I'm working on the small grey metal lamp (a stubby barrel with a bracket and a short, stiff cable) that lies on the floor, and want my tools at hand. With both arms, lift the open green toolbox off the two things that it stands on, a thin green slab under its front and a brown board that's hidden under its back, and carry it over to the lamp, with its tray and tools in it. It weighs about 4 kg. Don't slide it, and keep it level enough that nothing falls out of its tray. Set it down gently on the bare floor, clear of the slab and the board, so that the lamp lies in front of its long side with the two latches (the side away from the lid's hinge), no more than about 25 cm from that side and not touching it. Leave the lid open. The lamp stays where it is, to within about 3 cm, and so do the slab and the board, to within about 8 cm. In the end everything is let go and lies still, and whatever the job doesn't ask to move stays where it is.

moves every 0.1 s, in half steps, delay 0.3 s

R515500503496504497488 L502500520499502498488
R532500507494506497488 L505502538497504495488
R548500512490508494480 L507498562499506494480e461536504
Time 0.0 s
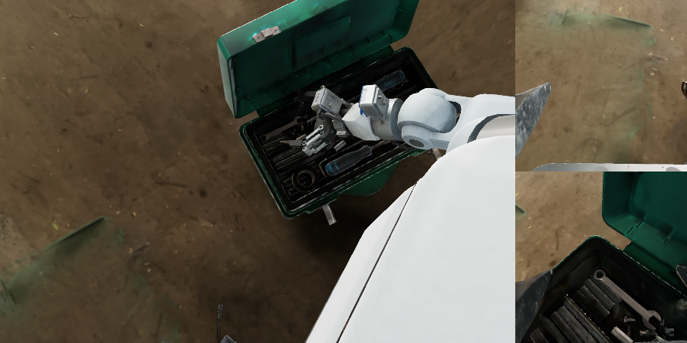C572 R512742358422557524529499596102e639651302 L443743241440560553566499575102e552667145

R557500516489510492487 L507496574498508492486e451542507
R560498517488512491492 L511496581498510492491
R540498510493508495500 L505492554500506496500
R538498511493508495488 L509496552498506497488
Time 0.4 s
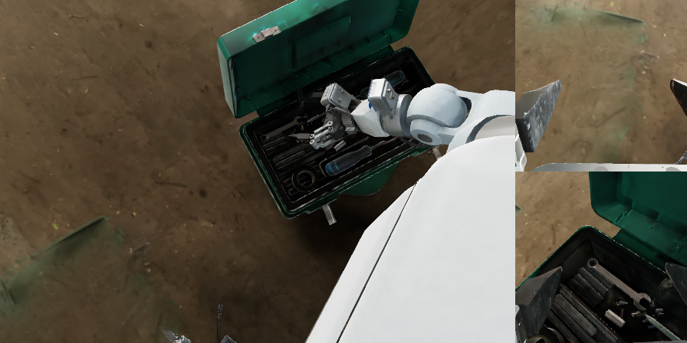C572 R520742361425562525535504594081e641647300 L445745251445565553568498573081e548672147

R549500514490510494488 L515500563496506493488e452538517
R561500519488512491491 L517496580498508492491e443546525
R542500513492508493500 L511496553498506497500
R540500514493508495488 L513498552500506496488
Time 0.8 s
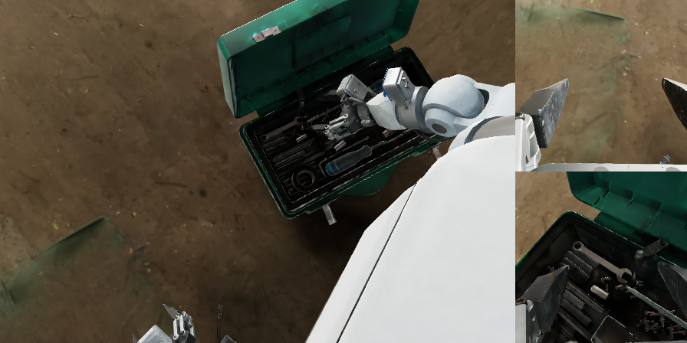C572 R528742363429566526541508591073e643643298 L446744260450568554571497570073e542678151

R550502516490510494488 L521504562498508492489e441534522
R563504522488512491492 L521500575497508490492e354536492
R543502515492508493500 L514498549495506496500
R541502516493508495488 L516498549496510500488
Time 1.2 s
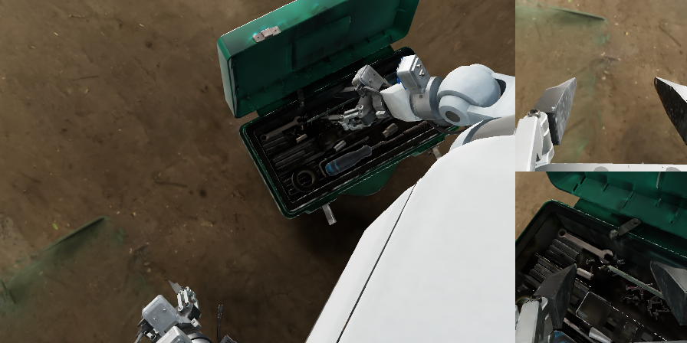C572 R537742366434570525547513587062e644639297 L450745272456571555574494567062e533685155

R549504518490510494488 L530502561496510493488
R563506527488512491491 L528502571496510493491e375518538
R542504518492508493500 L514496549499508498500
R540504519494506494500 L522500547498508497500
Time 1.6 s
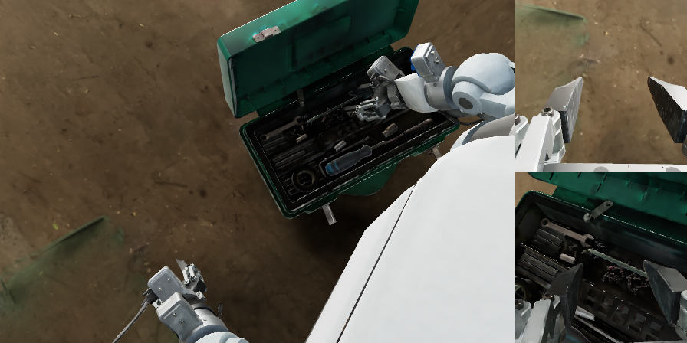C572 R547742370439575524554517582048e645635296 L455745285463575554576491564048e509691156

R548504521489510492500 L532504553495506491500e434512551
R562506529488512491500 L536500569495508491500e424514565
R539502521493508495500 L519498547498506497500
R541504520493508495500e501472527 L523500545498506497500
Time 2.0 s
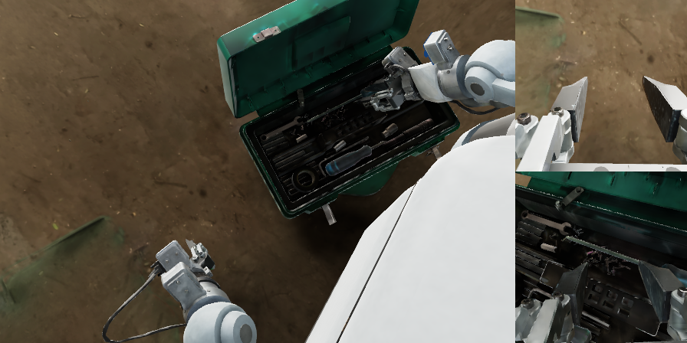C572 R556743373444580523560520577046e646633297 L461746295469578554578488561046e494693164

R547506522489510492500e503464537 L536504551496508493500e461508556
R561508532490510490500 L543500565496510493500e452506570
R543506519493508492500 L521500541496506497500
R542506522492508493500 L527502540497506495500
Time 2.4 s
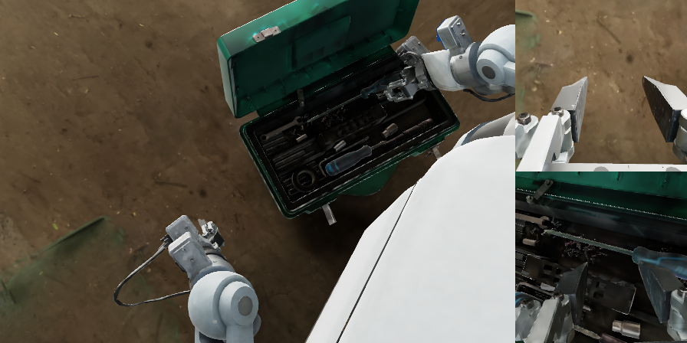C572 R565743378449583521566523572045e646630300 L467746306476581554581486557046e485696174

R546506525489510492500e496464546 L540506547496506493500e476502555
R559506536488512491500e493454557 L548502560498508492500e473502570
R544508521493506492500 L528502537498506497500
R542508522492508493500 L528502534495506496500
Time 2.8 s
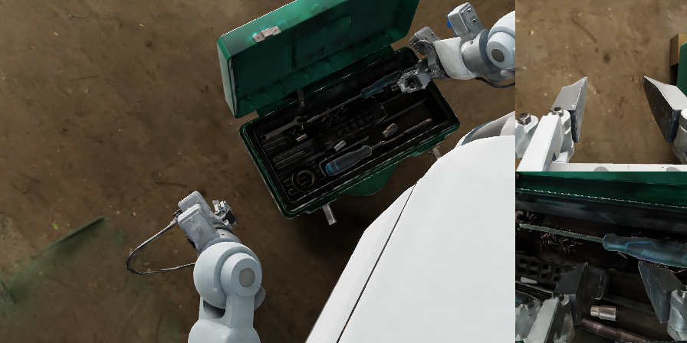C572 R573744382454587518572525565046e646626305 L474746315482583553582483554046e480697185

R545508527489510492500e488468548 L544504542493506492500e480496559
R555508538489512492500e483460560 L555500557497508490500e473492570
R543508524493508492500 L527502535498506497500
R542508522493508492500 L528504530496506497500
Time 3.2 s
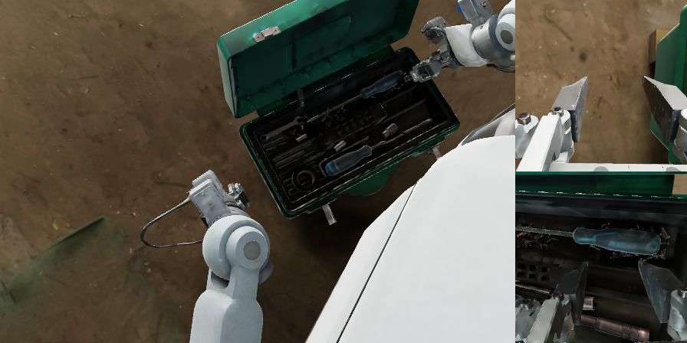C572 R581746387459590514577526559046e645620313 L482746324489585551584480551046e477697196

R536506523492508493500e483476544 L535504531497506495500e478488547
R536506528493508495500e479472548 L542502534497506495500e468482550
R534506520494506494500 L524502526496504497500
R531506515494506494500 L523502521
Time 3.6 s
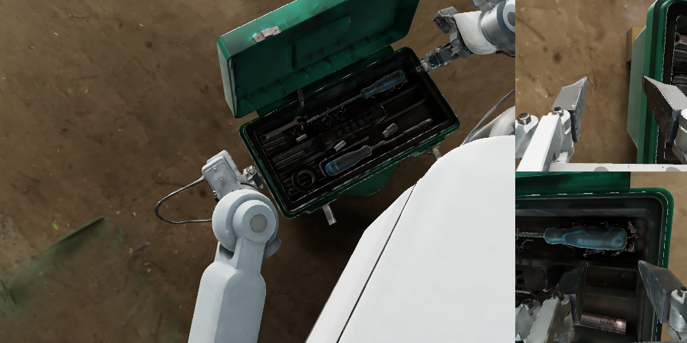C572 R588747391463592512581526553045e642616320 L489747330494586550585478548046e475696204

R519504510495504496500 L514504513499502498500e471482526
R515502510e489486525 L513502511e457474526
R512502509497502499500e487484526 L504500511498502501500
R516504507 L510502510
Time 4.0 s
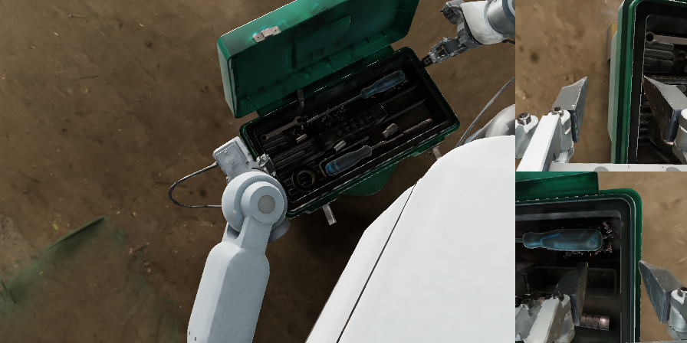C572 R594748395467594509584525549046e640613327 L496747335499587549585475546046e471693213

R515504506496502497500 L512502509499502498500e470478524
R515504506496504497500 L511502508e459470525
R513502507 L503500510498504501500
R509502504 L505502504
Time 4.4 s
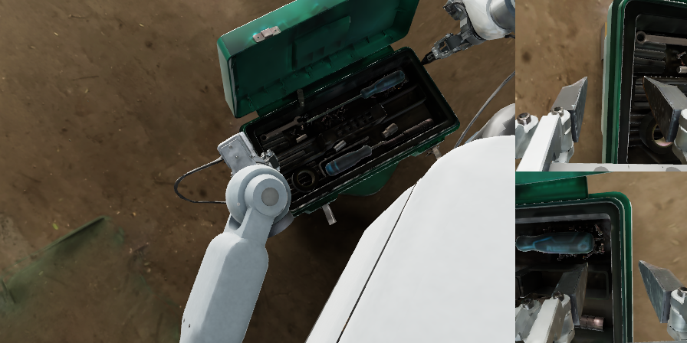C572 R596748397467594508584525547045e638611330 L498747337499588548585475546046e466690216

Re494494510 L502500503e479484512
Re494494510 Le479484507
L496500500
hold
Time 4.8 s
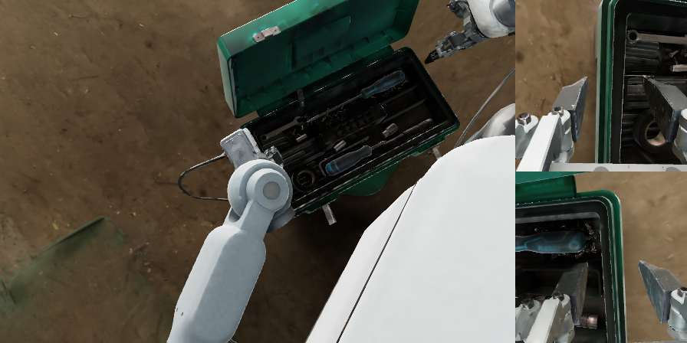C572 R598749398468594508585525546045e637611331 L499747338501588547586475545046e461686220

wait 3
R495512496 L505510497
R491524491 L510522494
R487544489 L514542497e493494504
R486550492 L513552499e493492508
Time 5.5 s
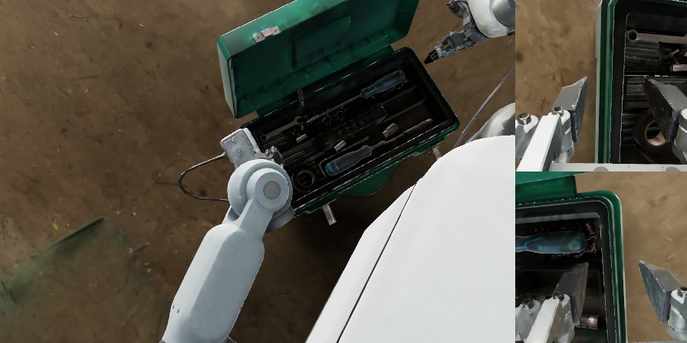C572 R598749398468594508585525546045e637611332 L499747338501588548586475545046e460685221

R492546493 L507548501
R494538497e480510530 L506538503
R495532498e478506531 L508530502
R497526495 L508526502
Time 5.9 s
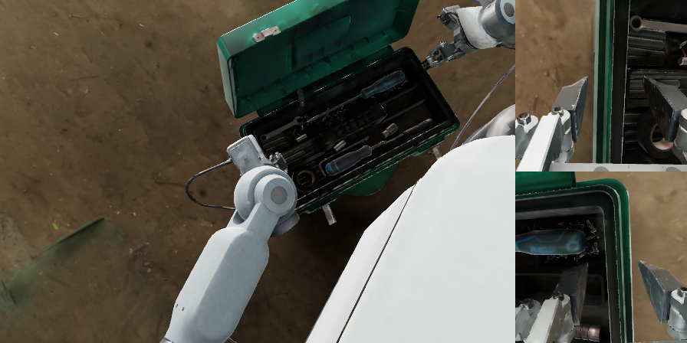C572 R595757396468594508585525546045e635614336 L501755338501588548586475545046e459685221

R500520496 L506522503
R497516499 L506518503e498496508
R496516500 L505514502e497496506
R497512499 L503508501
